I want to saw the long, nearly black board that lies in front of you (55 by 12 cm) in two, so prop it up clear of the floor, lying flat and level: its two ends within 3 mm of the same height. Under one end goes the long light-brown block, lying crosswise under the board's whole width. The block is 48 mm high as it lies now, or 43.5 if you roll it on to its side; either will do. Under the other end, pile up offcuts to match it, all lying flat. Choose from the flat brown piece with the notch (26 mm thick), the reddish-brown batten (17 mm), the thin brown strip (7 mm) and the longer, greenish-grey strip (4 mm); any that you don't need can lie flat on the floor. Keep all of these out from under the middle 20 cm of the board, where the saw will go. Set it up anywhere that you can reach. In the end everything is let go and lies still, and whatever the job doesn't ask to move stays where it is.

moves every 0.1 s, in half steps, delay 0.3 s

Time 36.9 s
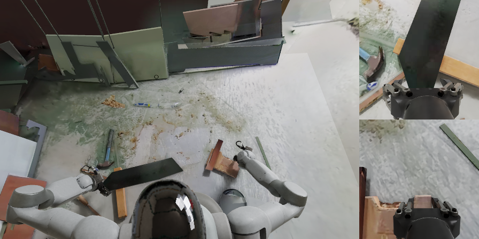C565 R593883350511597521590499456043e615749273 L381873312513598513556503417096e360713268

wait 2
R498492500 L500474500
R498482500 L500448500
R484480508500492500490 L497454497
R470482522502486500490 L496474493
R457488527502484500490 L490490491498500500460
R449494525500482502490 L487498495498500500460
R446496526500482502490 L485502494498500500460
R452496528501484502490 L483502494498500500460
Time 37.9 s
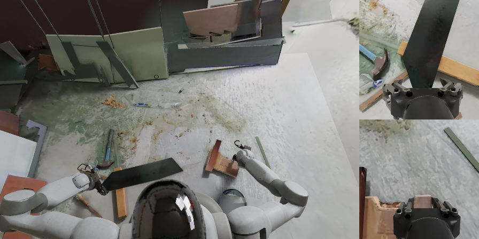C565 R591881351511597521592497461043e615748274 L380865312514598513556503417091e357708263

R453496526501484502490 L483502494498500500460
R455496524501482502490e489494530 L481502493498500500460
R453496526501482502490e488492534 L481502493498500501475
R457496525500482500490 L481504493498498501491
R456498520500482500490 L487508495
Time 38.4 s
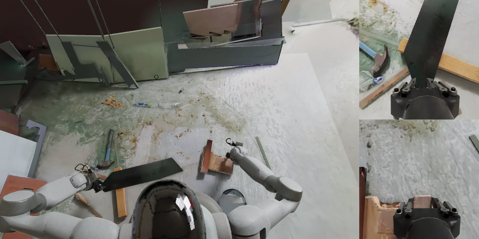C565 R579881356506597523598499478043e611750280 L377865311515598511556501417010e357708262

R453498524500482502490 L489512495
R453496524500482502490 L495516495
R455496526502484500490 L495518497
R453496526502484500490e482488539 L495518495
R451496523500482502490e481484545 L495516497
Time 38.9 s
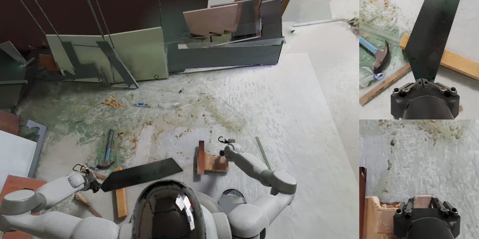C565 R570881361503597523600498495043e607750287 L374867310515598510556500417000e358709263

R455496524500480500490 L495518495
R458500519500482500490 L497518497
R458498519500484502490 L497516495e502516499
R462496520500488502490e479486534 L497514495e502514499
R471496518500490500490e483482535 L497512495
